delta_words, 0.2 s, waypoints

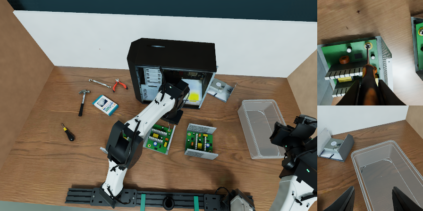R 471 584 241, 28 47 84, 94 5 -34, 39. L 52 731 332, 4 100 1, 90 -3 -45, 19. Camera 870, 0 87 50, 100 0 0

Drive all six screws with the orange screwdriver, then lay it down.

R right 0 open 1 L left 2 down 4 near 4 tipaway 1 cw 33 tipleft 2 close 19
